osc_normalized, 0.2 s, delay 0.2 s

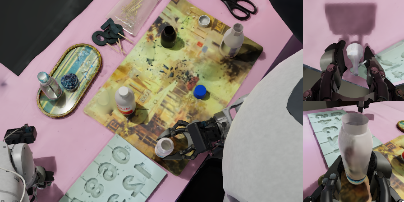R 231 46 50, 58 80 -12, 81 -57 9, 44. L 433 286 33, -1 0 -100, -72 -69 1, 30. Camera 146 215 988, 18 -26 -95, -82 -57 0

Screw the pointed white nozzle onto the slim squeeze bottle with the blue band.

[0.000, 0.000, 0.000, 0.000, 0.000, 0.000, 1.00, -0.110, -0.121, 0.075, -0.007, 0.011, -0.019, 1.00]
